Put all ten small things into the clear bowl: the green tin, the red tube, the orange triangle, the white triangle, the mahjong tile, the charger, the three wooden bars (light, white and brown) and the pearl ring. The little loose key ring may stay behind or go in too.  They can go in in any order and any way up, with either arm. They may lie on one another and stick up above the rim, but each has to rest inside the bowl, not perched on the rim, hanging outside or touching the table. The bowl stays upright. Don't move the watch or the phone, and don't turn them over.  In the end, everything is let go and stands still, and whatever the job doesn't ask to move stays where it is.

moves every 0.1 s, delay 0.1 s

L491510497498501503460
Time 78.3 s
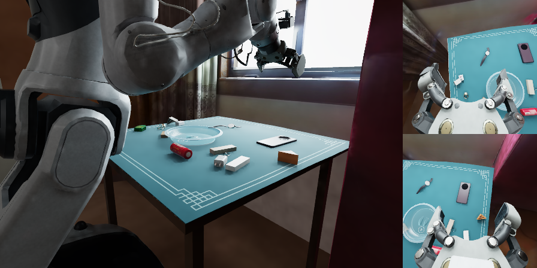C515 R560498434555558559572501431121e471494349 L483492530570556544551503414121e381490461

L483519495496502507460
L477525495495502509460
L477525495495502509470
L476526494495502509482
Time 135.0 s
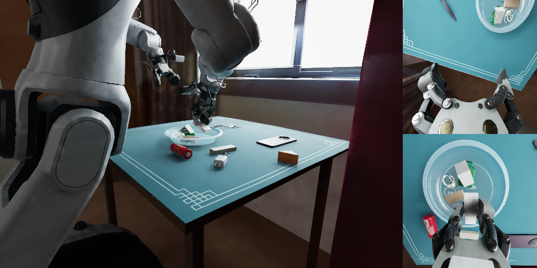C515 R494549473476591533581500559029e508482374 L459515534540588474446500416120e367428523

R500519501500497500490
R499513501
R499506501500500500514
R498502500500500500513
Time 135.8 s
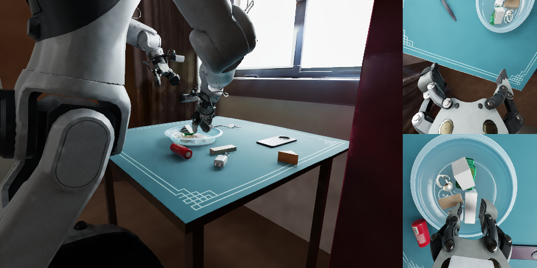C515 R494555474475591532578500562041e507482376 L459515534540588474446500416120e367428523

hold
R500488499
R500476499
R504469492500505499500
R508469482499510498500
R505482484499507499500
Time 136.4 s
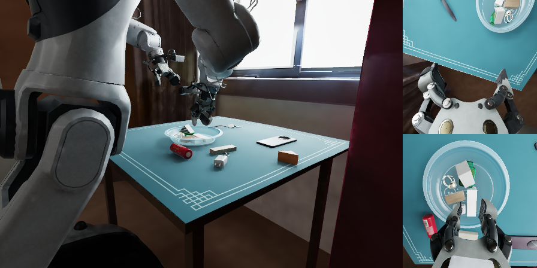C515 R494547472477592532581500558041e508482374 L459515534540588474446500416120e367428523

R502494493
R501500498
hold
hold
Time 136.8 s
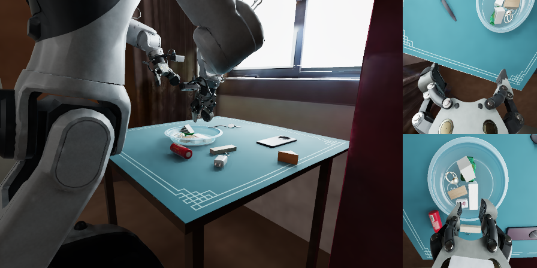C515 R494544469479592532584500555041e509482370 L459515534540588474446500416120e367428523

R504498488500505500513
R507496475499509499513
R509497466497511499508
R508497466497512499500
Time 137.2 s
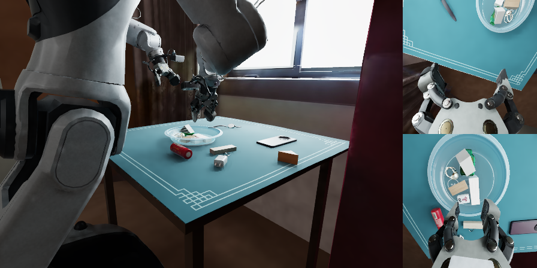C515 R496543463482593533588500547052e509482364 L459515534540588474446500416120e367428523

R508498466498512499500
R508498465498512499500e506492467
R509499464497512499500e507489468
R509499465497511499500
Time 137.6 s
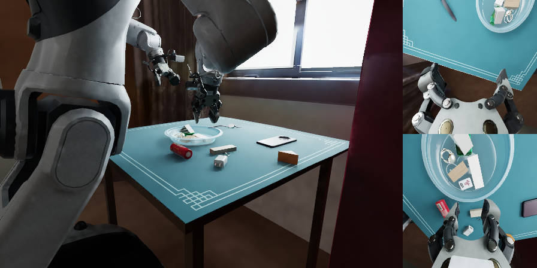C515 R499541450489594533595500531053e509481351 L459515534540588474446500416120e367428523

R507501465497511499500
R508501464497512499500
R508501464497512500500
R508500464497512500500e504484471
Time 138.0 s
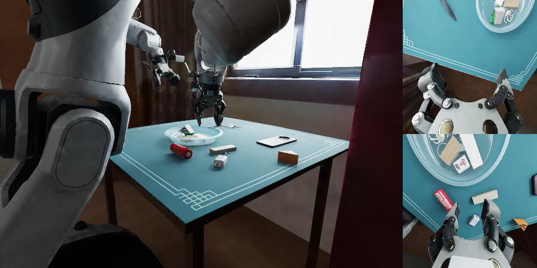C515 R502541437496595530599500514053e510477340 L459515534540588474446500416120e367428523

R508500465497512500500e505482472
R509501465497511499500
R508501465497511499500
R507501465497511500500
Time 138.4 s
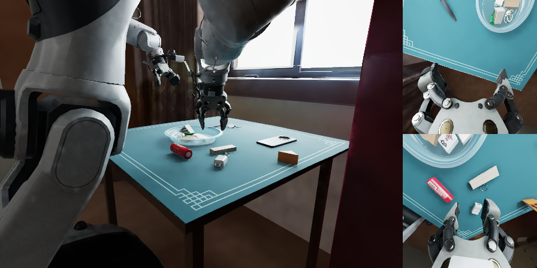C515 R505541424501596527600500496053e510471329 L459515534540588474446500416120e367428523

R508502465497512500500
R508503468497511500500
R505503478498507500500
R504505484499505500500
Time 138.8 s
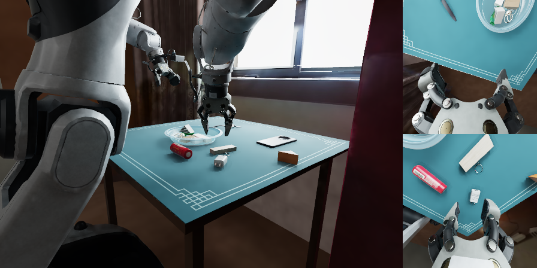C515 R508542411505597523598500481053e510465320 L459515534540588474446500416120e367428523

R504507486499506501500
R504508486498506501500
R504506489499504500500
R502506495499503500500
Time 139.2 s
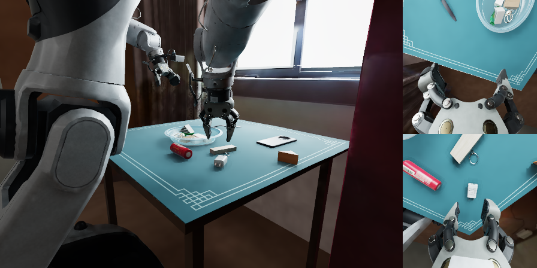C515 R509545406505597522596500473053e509462317 L459515534540588474446500416120e367428523

R502507498499503500500
R501508501499503500500
R500507501
R499506501500502500500
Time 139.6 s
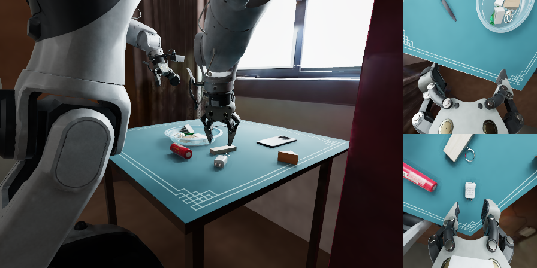C515 R510547405507598520595500470053e508463317 L459515534540588474446500416120e367428523

R500506502500503500500
R499504502
R499502501
hold
